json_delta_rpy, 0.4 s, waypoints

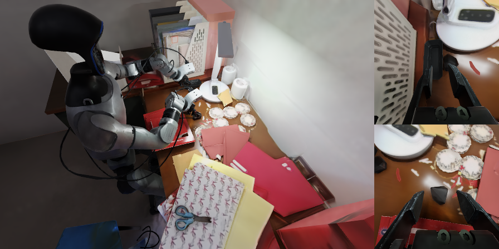R 353 64 49, 65 13 -74, 20 -98 0, 61. L 378 269 66, 66 21 -72, 3 -97 -25, 27. Camera 150 -427 647, 18 57 -80, 95 -30 0

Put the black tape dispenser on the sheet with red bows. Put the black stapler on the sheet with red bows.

{"right": {"position": {"x": 11.0, "y": 1.8, "z": -19.4}, "rotation": {"roll": 0.0, "pitch": 0.0, "yaw": -1.6}}, "left": {"position": {"x": 9.9, "y": 2.4, "z": -22.8}, "rotation": {"roll": 0.6, "pitch": 0.5, "yaw": -0.6}, "grip": 0.32}}
